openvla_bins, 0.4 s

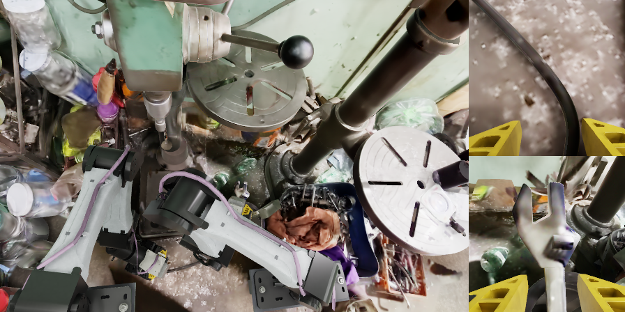R 14 153 851, 34 -59 73, 94 25 -24, 37. L -243 349 902, 47 57 67, -38 82 -43, 44. Camera 1013, 19 -42 -89

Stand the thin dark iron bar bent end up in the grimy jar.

129 134 120 127 131 129 102 127 129 131 128 128 128 0
